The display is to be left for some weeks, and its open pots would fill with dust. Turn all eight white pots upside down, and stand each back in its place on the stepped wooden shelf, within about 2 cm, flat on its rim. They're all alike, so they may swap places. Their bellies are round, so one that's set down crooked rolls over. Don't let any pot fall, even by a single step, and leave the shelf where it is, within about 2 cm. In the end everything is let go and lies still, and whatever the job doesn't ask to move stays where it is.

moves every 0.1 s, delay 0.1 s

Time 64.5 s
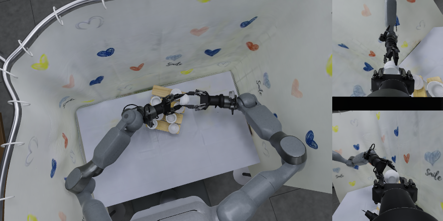C579 R520823331400507506507515599061e625763258 L523823332585535540499577436061e407802230

R499499500500500500493 L501500500500500500516
R502499500 L497499498501500500513
R504499500501499499490 L492497496501501501500
R507500500505495495490 L485497493502503506500
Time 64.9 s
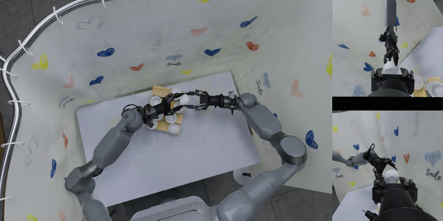C579 R520822331400507505506514599061e625762258 L523823331585535540498577437076e406802230

R510500502508492491490 L481495492504504510500
R509497505510490490490 L480493492506505512500
R507496505511489489490 L481495490506506514500
R504496506511490489490 L484497492506506514500
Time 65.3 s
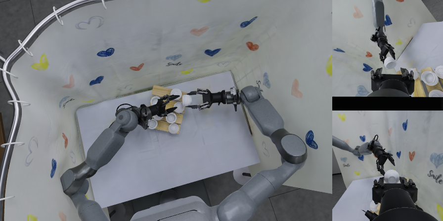C579 R524823330402520494494504600061e623760260 L515821328581545537483579442076e400796230

R501495507511489489490 L488498493507506514500
R497496506511489489490 L490502494506505514500
R494496508511489489490 L492502495506506514500
R494496506511489489490 L492502496506506514495
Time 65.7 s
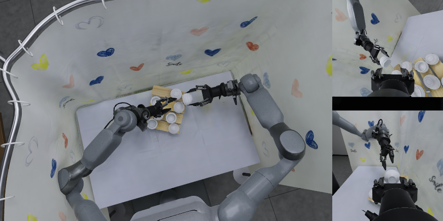C579 R525823332409538483478491597061e620757265 L510821325574557536462579451076e397789232

R493496508511489489490 L491502496506506514495
R491496507511488489490 L492503496506506513500
R489496507511488488490 L492503496506506513500e501491506
R487496506511488489490 L492504496505506514500
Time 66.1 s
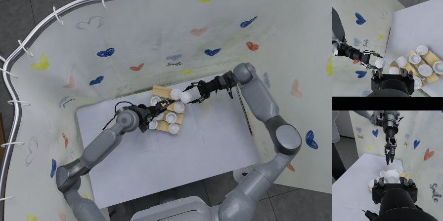C579 R522823334421556476460482590061e614752270 L506822324564568536443573462072e396784235

R485496506511489489490 L494504497506506514500
R483499505511488488490 L493506499506506514500
R480498504510488489490 L491509498505506514500
R477500503510488489490 L490510500506506514500
